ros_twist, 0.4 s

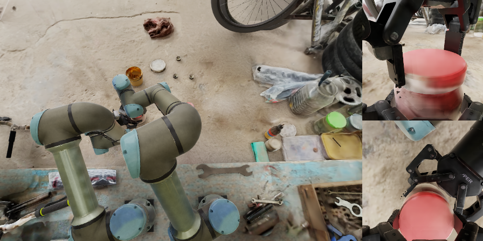R 557 217 108, -1 -2 -100, 42 91 -2, 79. L 560 211 54, 39 -85 -35, -91 -42 0, 85. Camera 73 -5 1132, 38 -4 -93, -5 -100 2

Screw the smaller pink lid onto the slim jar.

right_twist: {linear: {x: 0.001, y: 0.000, z: 0.000}, angular: {x: 0.00, y: 0.00, z: -0.14}}
right_gripper: {position: 0.062}
left_twist: {linear: {x: 0.000, y: 0.000, z: 0.000}, angular: {x: 0.00, y: 0.00, z: 0.00}}
left_gripper: {position: 0.070}
